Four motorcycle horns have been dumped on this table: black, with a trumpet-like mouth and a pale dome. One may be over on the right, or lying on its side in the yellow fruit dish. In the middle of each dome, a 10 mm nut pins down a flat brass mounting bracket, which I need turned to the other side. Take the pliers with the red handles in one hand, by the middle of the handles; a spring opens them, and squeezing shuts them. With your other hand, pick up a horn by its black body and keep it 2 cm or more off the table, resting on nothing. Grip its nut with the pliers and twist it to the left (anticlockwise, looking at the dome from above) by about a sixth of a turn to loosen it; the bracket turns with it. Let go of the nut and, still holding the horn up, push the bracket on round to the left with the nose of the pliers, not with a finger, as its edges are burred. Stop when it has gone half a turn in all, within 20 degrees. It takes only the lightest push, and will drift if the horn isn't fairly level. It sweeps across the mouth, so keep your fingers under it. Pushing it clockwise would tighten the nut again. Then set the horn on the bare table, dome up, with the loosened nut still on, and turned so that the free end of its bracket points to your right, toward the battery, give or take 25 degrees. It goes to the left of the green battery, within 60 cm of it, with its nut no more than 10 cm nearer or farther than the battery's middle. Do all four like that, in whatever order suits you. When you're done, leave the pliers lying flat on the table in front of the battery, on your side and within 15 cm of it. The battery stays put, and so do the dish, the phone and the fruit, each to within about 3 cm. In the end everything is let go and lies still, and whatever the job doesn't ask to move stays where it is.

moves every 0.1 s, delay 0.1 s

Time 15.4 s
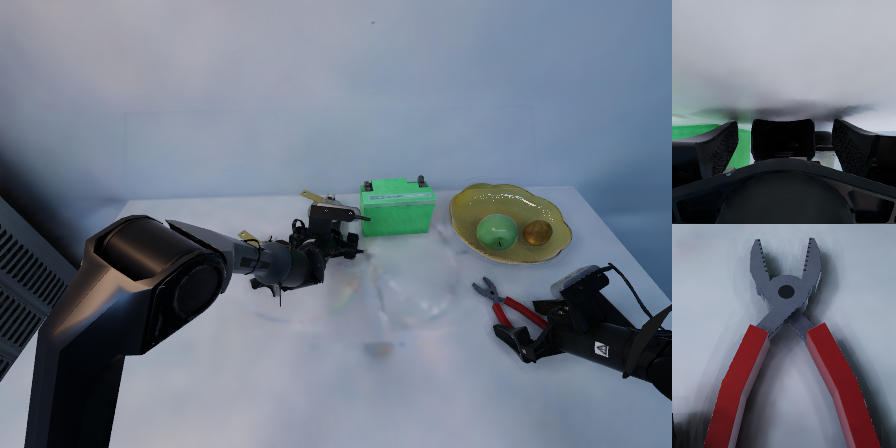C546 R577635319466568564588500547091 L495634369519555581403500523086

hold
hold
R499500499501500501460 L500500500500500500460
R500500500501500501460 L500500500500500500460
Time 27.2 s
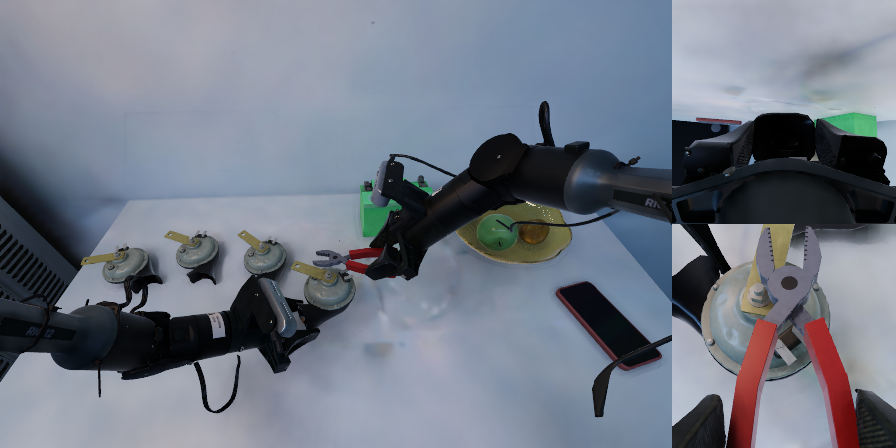C546 R510601326440580506522509597050 L484621310575553539451505587053

R496486510496522486500
R496492508496516488500
R497500505495510490500
R497505503495505492500
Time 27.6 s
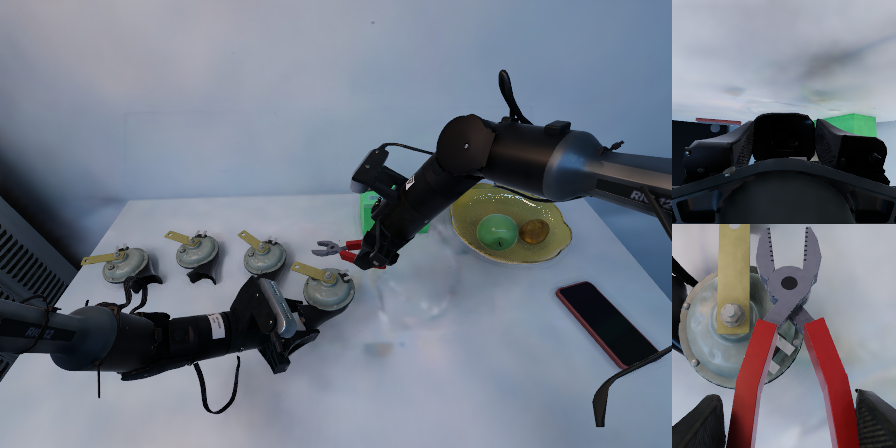C546 R507598328455589512540508591050 L484621310575553539451505587053

R497505504496504493500
R496503504497504493500
R496502504498504494500
R497500503499503496500
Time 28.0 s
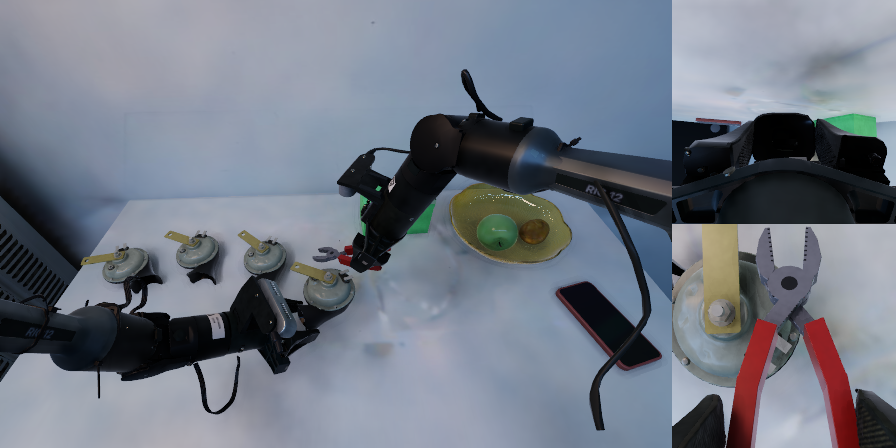C546 R506601329464593508542509590050 L484621310575553539451505587053

R499498503499503498500
R500497503500503500500
R501496503501503501500
R501496503501503501500
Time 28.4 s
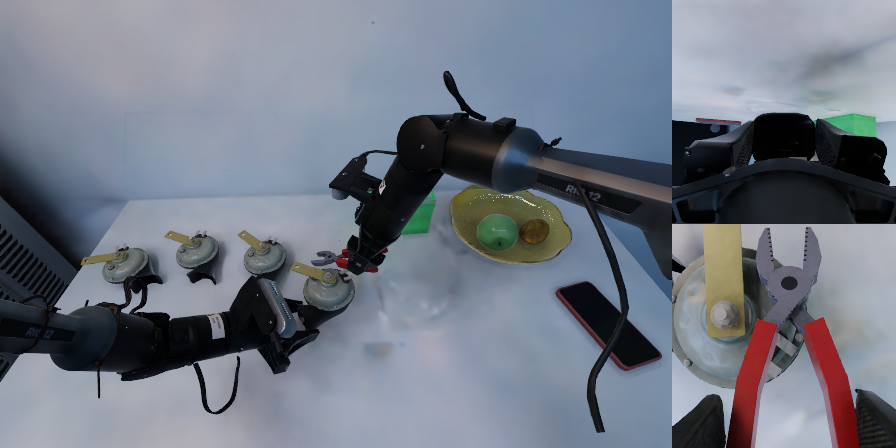C546 R506602328467594506542509590050 L484621310575553539451505587053

R501496503501503501500
R501496503501503501500
R501496503
R500496503
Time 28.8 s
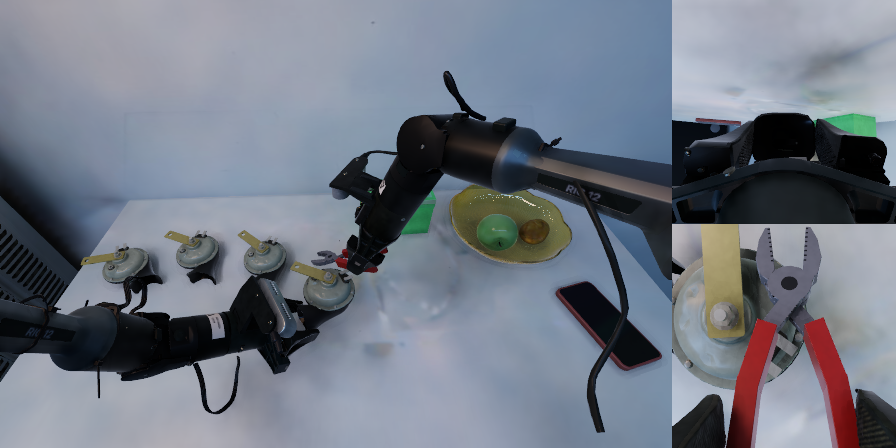C546 R505602328467594506544510589050 L484621310575553539451505587053

R500496502
R501497502
R501498502
R501499501
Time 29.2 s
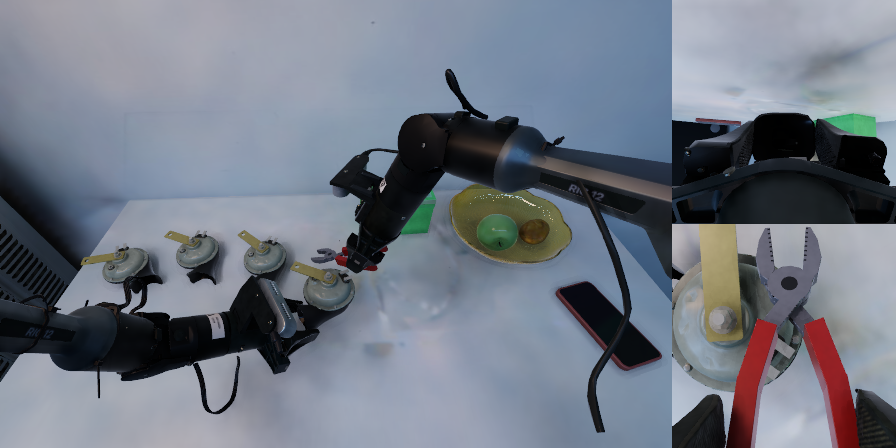C546 R505601329467594507545509589050 L484621310575553539451505587053

hold
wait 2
R495500498499500498494
R489500497499501497494
R485500495498502496495
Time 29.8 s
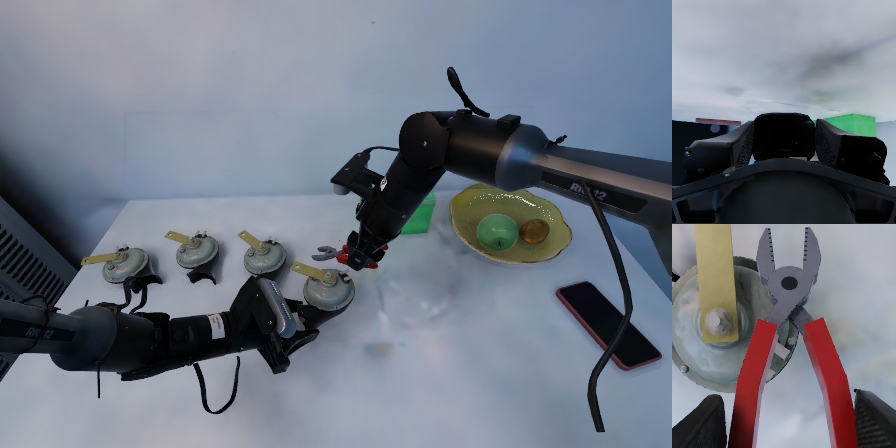C546 R505600330467594509546508589048 L484621310575553539451505587053

R483504492496501495500
R484505488496501496500
R484505486497500497500
R484504484498499498500 L499500501
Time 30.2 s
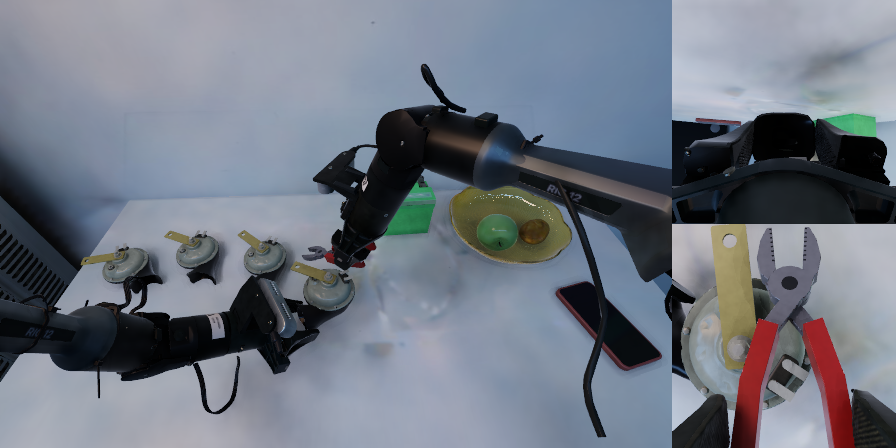C546 R500599328470595508548507587046 L484621310575553539451505587053

R484504483498498498500 L498500502500499500490
R484504483498498498500 L496500503
R485503483498497498500 L495500504500498500490
R487503485498496498500 L492500506500497500490
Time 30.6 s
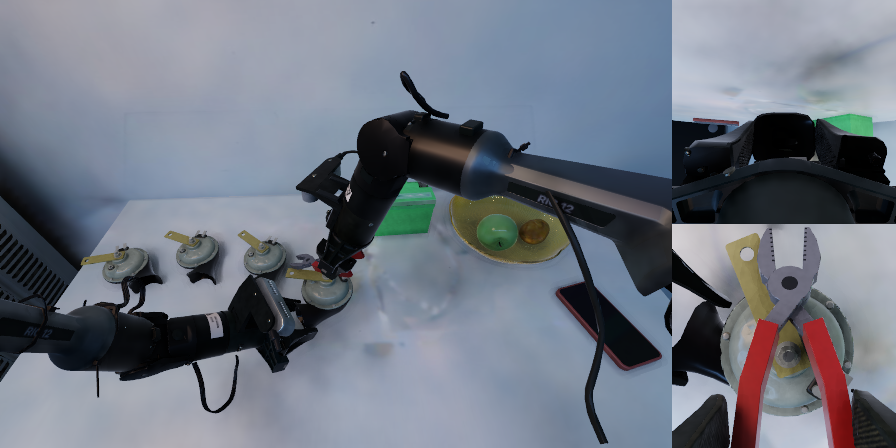C546 R495599324470595508547507588046 L483621311574553540450505586053

R490504486498495498500 L491500507500496500490
R493504488498494498500 L489500508500495500490
R495504490498494498500 L488500508500495500490
R496504491498493498500 L487500509500495500490
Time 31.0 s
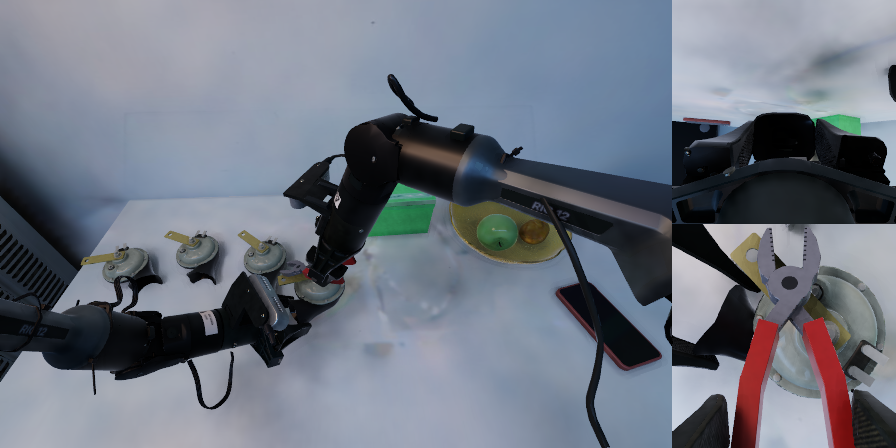C546 R493598320470595507544507590046 L480621313573553543446505584053

R496504491498493498500 L488499509500495500490
R497505491498493498500 L488499508500495500490
R496505490498493499500 L488499507500495500490
R497505491498493499500 L488499507500495500490
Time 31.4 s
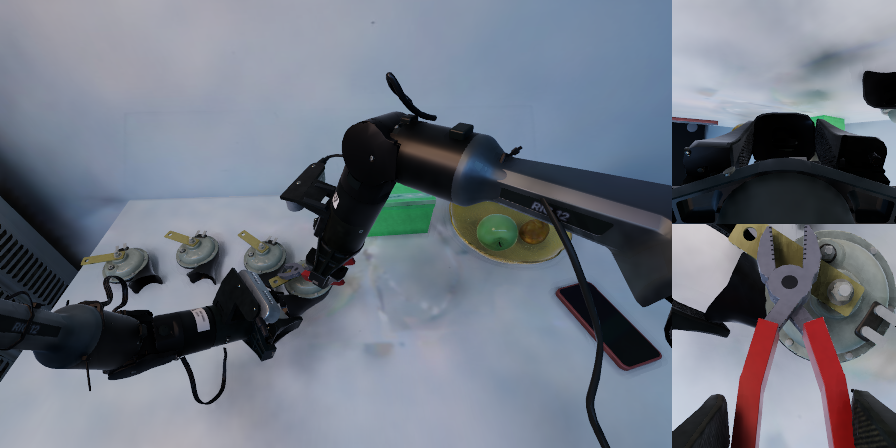C546 R492598319471595506539506592046 L476621316570554548441505581053

R497504491498493499500 L490499506500496500490
R498504491498494499500 L491499505500496500490
R499504492497495499500 L492499505500497500490
R500504494497495499500 L492499505500497500490
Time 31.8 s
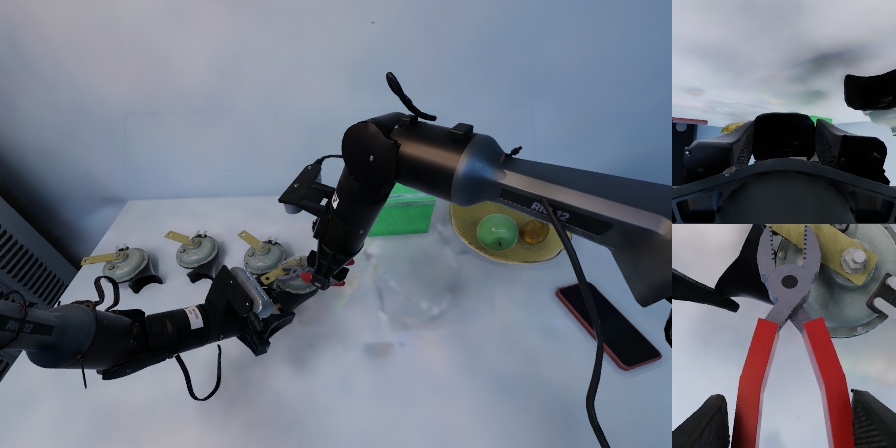C546 R492598319470595505534506594046 L473621318568554551438505578053

R500505494497496499500 L494499504
R501504495498496499500 L495499503500498500490
R502504497498497499500 L496499503
R502504497497497499500 L497499502
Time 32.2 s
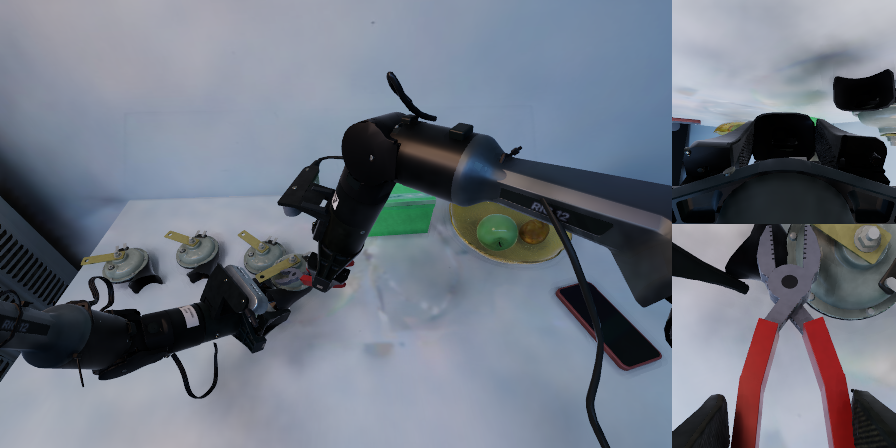C546 R492598318470595504531506595046 L471621319566554553436505576053

R501504497497498499500 L499499501
R500504496497498499500
R499504496
R499504496
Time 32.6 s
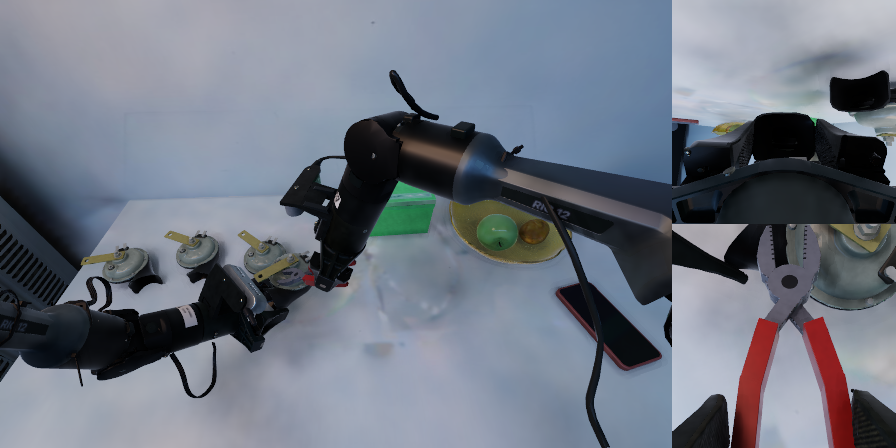C546 R493598318471596503530506595046 L470621319566554553435505576053

R499504496
R499503497
R499503499
hold
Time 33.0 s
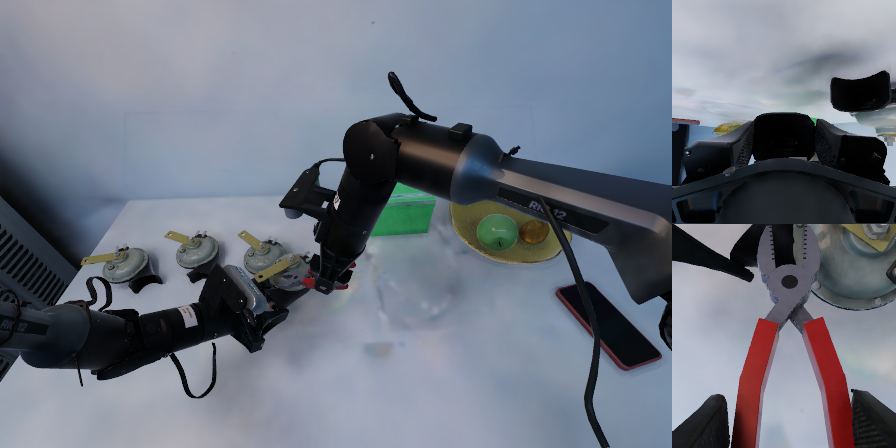C546 R493599317471596501529508595046 L470621319566554553435505576053

hold
hold
hold
R502493499502501504500
R503487499503501508500
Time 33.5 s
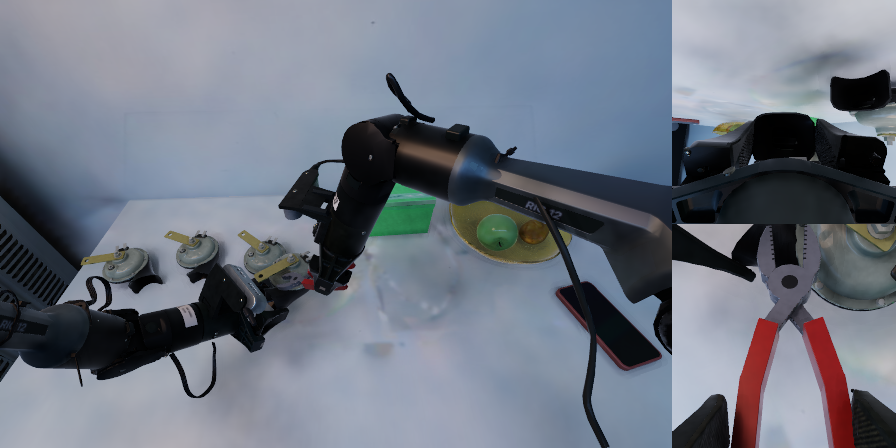C546 R493599317471596501529508595046 L470621319566554553435505576053

R496484507504504512500
R487483516506508515500
R478492525505511514500
R474500530503513511500
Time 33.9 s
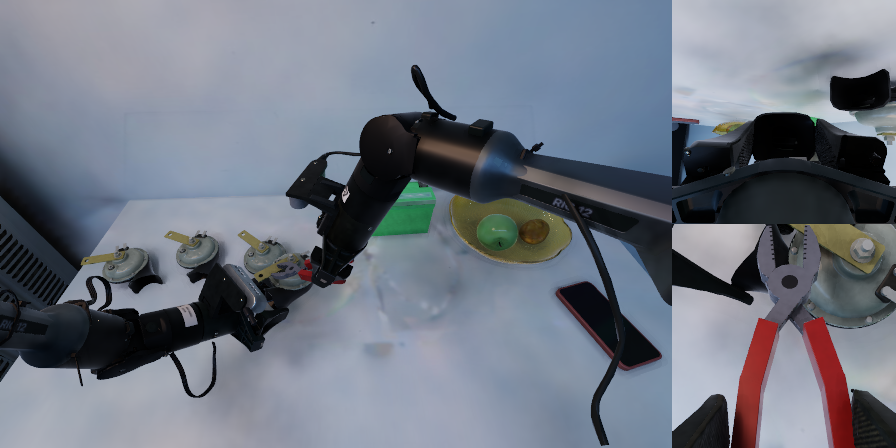C546 R491596320461592505532509594046 L470621319566554553435505576053

R472506532501514508500
R473513528499512502500
R475515523497510498500
R482514509496506493500
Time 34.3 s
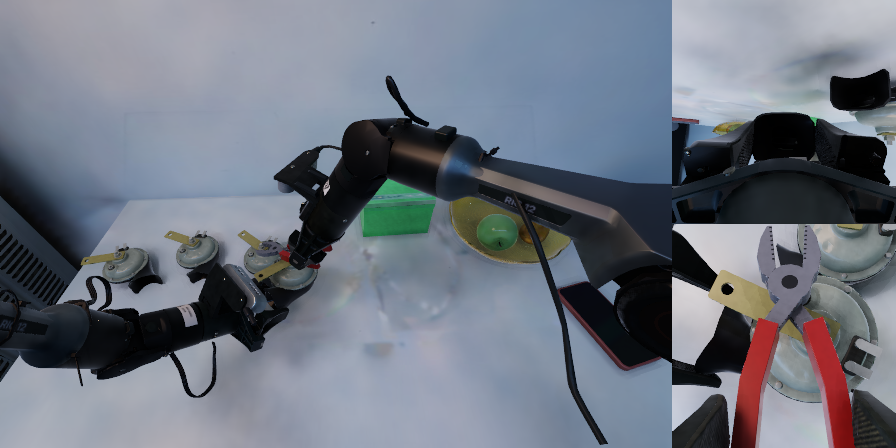C546 R482598330455589511544511589046 L470621319566554553435505576053

R489514495494502489500
R494508485496500491500 L499500501500499500490
R497502481498500495500 L498500501
R501498482 L496500502
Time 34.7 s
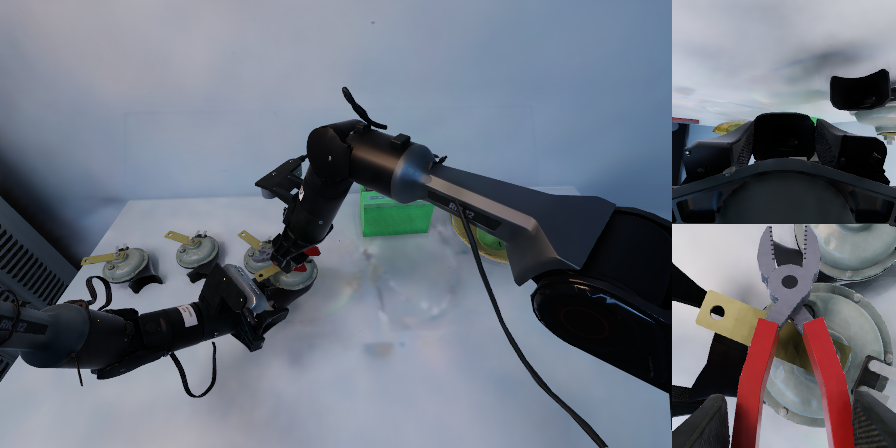C546 R478603329464593507547512587046 L470621319566554553435505576053

R504496483501499499500 L495500502500498500490
R507494486 L495500502
R508493488 L496500502500498500490
R508494489503499501500 L496500502
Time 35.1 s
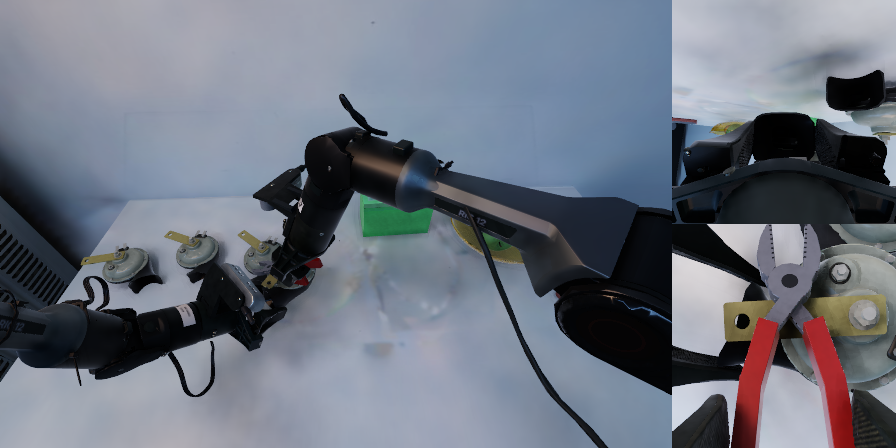C546 R480603323465594505547513587046 L469621319565554554434505575053

R507495489503498501500 L495500502500498500490
R507495490503498501500 L495500503
R506495491502498500500 L495500502500498500490
R504495493 L496500502
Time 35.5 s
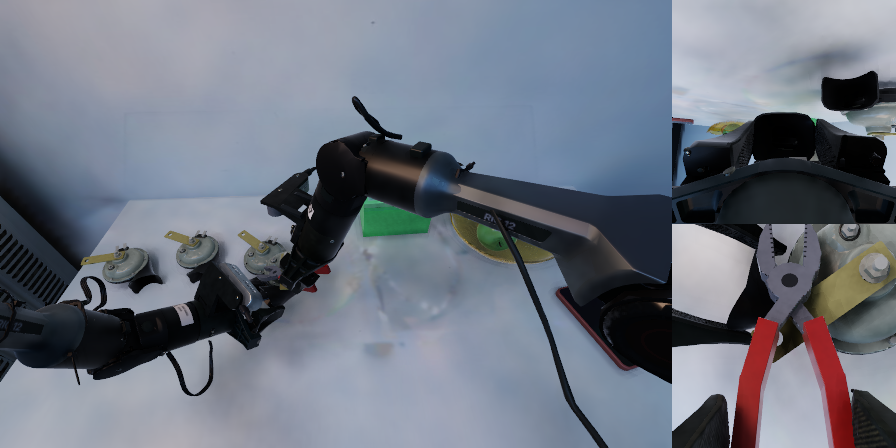C546 R483602320465594505546512588046 L468621320564554555433505574053

R504495494 L497500502
R505496493 L497501501500498500490
R505496494502499501500 L497501501
R504496496503498501500 L497501501
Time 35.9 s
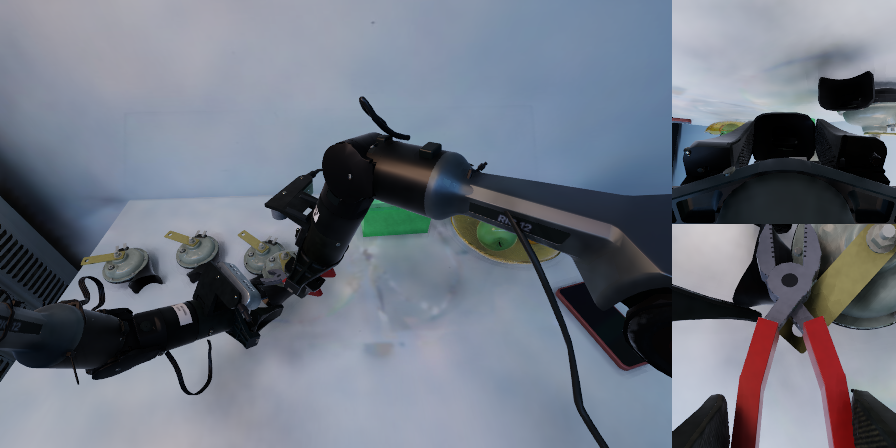C546 R485602318466594504546512588046 L467621320564553555433504574053

R504495497503498501500 L497501501
R502495498502499501500 L497501501
R500495498 L498501501
R499496499
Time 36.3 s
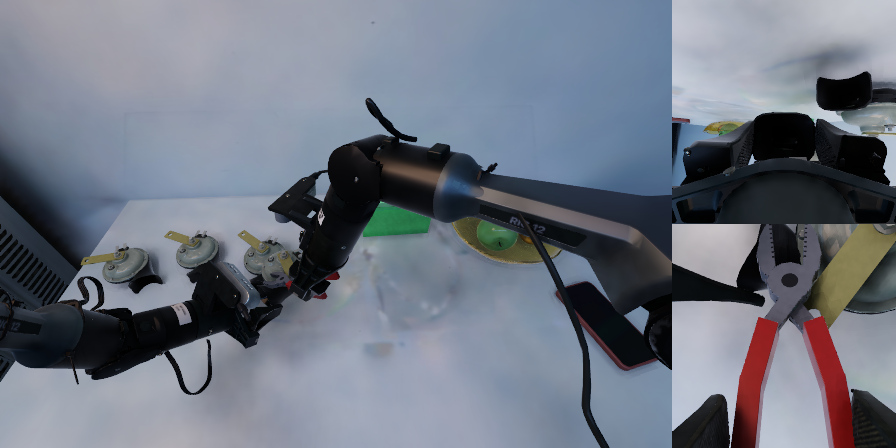C546 R486602317466594504544512589046 L467621320564553555432504573053

R499496499
R499496499
R499496499
R499496499
